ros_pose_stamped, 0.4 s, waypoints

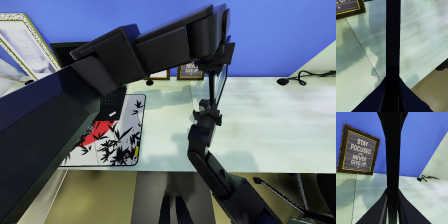R 467 -159 156, 89 -44 7, -43 -82 37, 15. L 526 -149 246, 13 -46 -88, -43 -83 37, 15. Base. Camera 219 25 495, 50 1 -86, 0 -100 -1
right_pose: {position: {x: 0.4671, y: -0.1588, z: 0.1556}, orientation: {x: 0.682, y: -0.027, z: 0.668, w: 0.297}}
right_gripper: {position: 0.0148}
left_pose: {position: {x: 0.5256, y: -0.1486, z: 0.2455}, orientation: {x: 0.948, y: -0.201, z: 0.115, w: 0.217}}
left_gripper: {position: 0.0148}
base: {forward: 0.0000, left: 0.0000, turn_left: 0.000}

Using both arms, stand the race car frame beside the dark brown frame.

right_pose: {position: {x: 0.4705, y: -0.1521, z: 0.1574}, orientation: {x: 0.674, y: -0.070, z: 0.688, w: 0.259}}
right_gripper: {position: 0.0445}
left_pose: {position: {x: 0.5239, y: -0.1492, z: 0.2522}, orientation: {x: 0.954, y: -0.212, z: 0.134, w: 0.162}}
left_gripper: {position: 0.0000}
